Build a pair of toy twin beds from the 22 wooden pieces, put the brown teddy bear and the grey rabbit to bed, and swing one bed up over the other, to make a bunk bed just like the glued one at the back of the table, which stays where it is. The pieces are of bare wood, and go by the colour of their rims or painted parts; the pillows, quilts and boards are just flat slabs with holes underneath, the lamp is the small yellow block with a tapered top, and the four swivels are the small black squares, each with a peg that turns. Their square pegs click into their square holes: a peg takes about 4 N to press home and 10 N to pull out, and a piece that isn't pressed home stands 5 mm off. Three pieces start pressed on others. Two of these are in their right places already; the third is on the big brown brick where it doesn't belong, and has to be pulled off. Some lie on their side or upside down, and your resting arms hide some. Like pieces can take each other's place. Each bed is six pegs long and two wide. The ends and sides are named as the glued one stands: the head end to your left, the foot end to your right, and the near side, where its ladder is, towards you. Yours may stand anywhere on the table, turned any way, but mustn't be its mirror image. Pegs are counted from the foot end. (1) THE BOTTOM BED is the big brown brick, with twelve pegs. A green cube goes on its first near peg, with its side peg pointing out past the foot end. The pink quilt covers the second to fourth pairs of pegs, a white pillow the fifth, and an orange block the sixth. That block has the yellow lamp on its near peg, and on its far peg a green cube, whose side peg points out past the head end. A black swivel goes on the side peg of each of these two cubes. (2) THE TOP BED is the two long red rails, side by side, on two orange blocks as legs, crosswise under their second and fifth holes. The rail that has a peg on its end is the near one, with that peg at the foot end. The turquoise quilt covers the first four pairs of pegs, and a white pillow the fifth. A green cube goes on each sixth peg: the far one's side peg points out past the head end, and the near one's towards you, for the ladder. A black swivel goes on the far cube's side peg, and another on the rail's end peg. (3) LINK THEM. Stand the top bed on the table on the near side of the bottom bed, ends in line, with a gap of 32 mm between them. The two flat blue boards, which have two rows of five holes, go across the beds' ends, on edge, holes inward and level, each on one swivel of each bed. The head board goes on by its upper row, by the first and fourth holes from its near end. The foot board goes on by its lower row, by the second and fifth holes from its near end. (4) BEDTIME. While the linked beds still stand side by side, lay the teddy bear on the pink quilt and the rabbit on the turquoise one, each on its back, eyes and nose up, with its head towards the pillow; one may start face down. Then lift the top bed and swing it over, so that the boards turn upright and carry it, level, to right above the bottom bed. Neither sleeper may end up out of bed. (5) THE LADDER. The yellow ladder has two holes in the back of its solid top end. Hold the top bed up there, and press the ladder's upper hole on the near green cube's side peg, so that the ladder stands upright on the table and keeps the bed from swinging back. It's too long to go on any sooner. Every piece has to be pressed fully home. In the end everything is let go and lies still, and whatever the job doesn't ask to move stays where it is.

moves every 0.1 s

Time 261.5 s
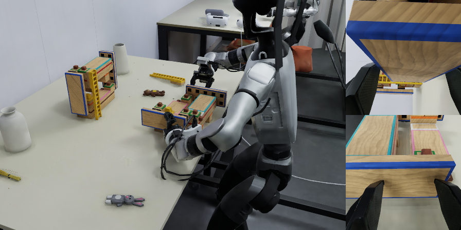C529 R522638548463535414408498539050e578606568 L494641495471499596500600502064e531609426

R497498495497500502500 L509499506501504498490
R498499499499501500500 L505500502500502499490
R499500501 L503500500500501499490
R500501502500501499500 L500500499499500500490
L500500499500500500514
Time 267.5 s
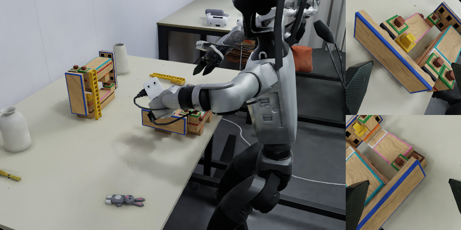C529 R520626556432556453465533588079e590578568 L495625487502551586587457523081e529583423

R435512537519520499490
R438521539519520498494
R442530540518521498500
R445536540518521498500
R448539539517520499500
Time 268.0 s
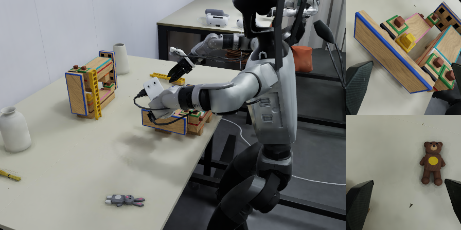C529 R492637569424564487492511599071e571598569 L495625487502551586587457523081e529583423

R459533532514516500500
R468524527512512501500
R483510518508506501500
R491500511505503502500
R495493504502500503500
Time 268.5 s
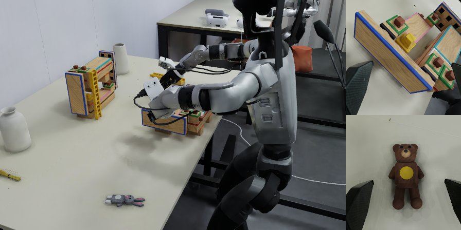C529 R483648577425566505506499600071e559604564 L495625487502551586587457523081e529583423

R494492499501499503500
R495493498
R495492497
R495493497
R496494497
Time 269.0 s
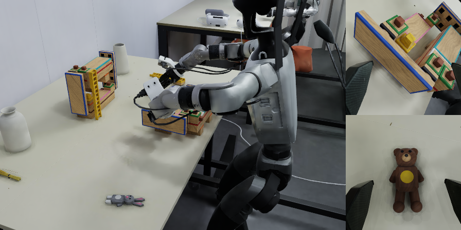C529 R482647577424565505505498600071e559604564 L495625487502551586587457523081e529583423

R498496499
R499498499
hold
hold
hold
R498506501
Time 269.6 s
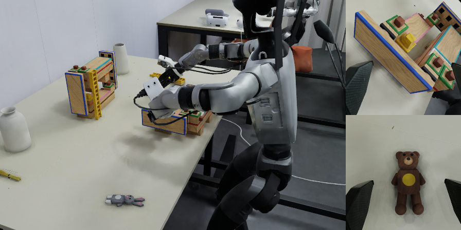C529 R482646576424564505505498600071e558604563 L495625487502551586587457523081e529583423

R496512502
R493520502
R492524501
R494521502
R497516504
